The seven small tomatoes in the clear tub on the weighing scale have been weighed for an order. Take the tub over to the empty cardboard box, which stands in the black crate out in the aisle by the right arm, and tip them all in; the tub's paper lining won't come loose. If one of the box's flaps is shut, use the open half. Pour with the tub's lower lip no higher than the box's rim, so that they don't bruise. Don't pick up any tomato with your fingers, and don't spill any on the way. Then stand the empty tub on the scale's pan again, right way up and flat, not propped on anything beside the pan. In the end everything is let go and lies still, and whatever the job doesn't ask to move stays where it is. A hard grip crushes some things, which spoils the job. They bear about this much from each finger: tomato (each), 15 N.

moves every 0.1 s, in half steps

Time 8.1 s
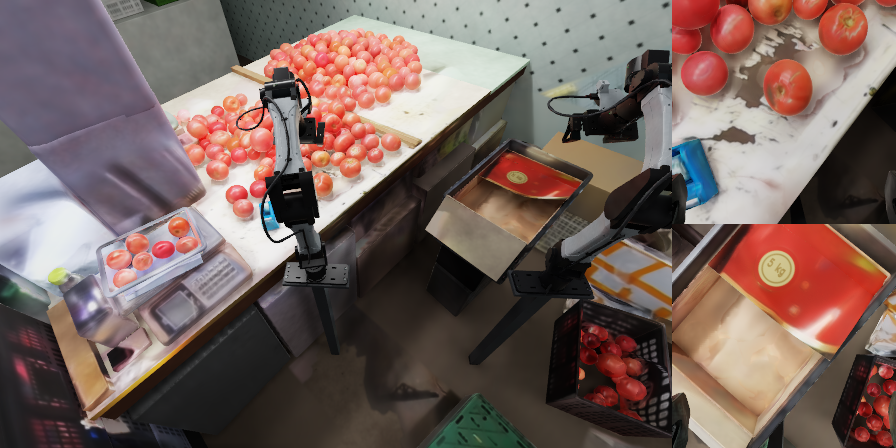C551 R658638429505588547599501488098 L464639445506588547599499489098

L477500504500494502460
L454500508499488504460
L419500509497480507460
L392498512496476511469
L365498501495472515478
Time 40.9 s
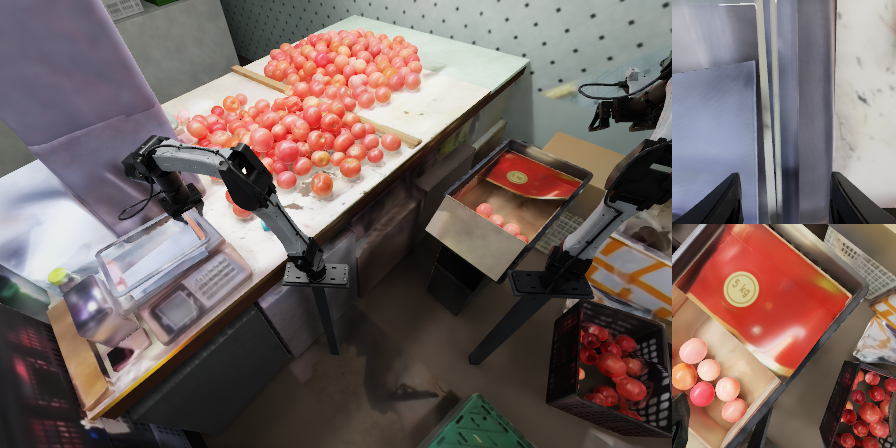C551 R677636436504588547599502488098 L378668401493600503574503567044

L504448499505500515500
L502454498504500513500
L502454500504500513500
L502454500504500513500
L504458499504500513500
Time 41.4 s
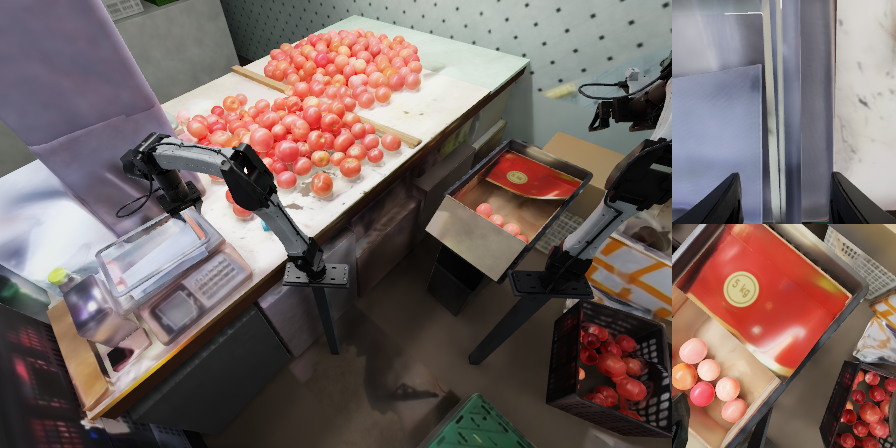C551 R677636436504588547599502488098 L377665401490599504574505567044

L509466498502500509500
L509478498
L504494499
L502506500
L500508500
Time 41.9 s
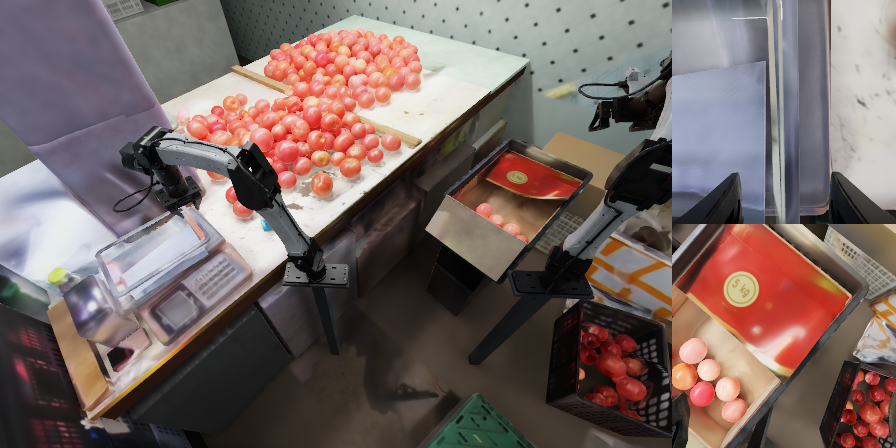C551 R677636436504588547599502488098 L379661401486599506574507567044

L500508500
L500508500
L498508500
L498506500
L498506500
L500506502
L500506502
L498506500
L498506500
L498506500
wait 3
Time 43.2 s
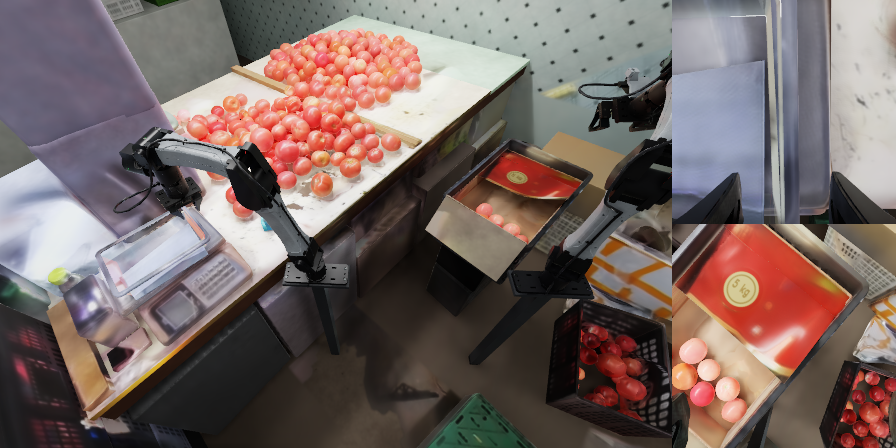C551 R677636436504588547599502488098 L378661401487599505574506567044

hold
hold
hold
hold
hold
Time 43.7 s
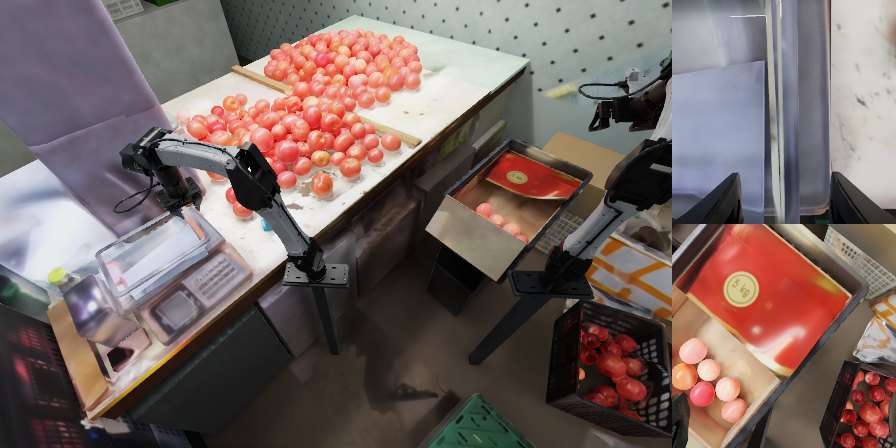C551 R677636436504588547599502488098 L378661401487599505574506567044

done
